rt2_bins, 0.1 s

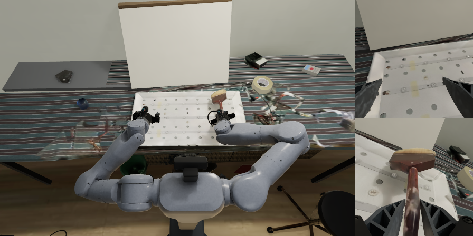R 525 -217 110, 86 -15 -49, 7 -91 41, 17. L 459 205 206, 82 -9 -56, -12 -99 -3, 78. Camera -164 27 1131, 54 2 -84, 0 -100 -3

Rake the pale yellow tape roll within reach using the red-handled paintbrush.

0 139 109 137 110 134 131 255 128 128 128 128 128 128 0
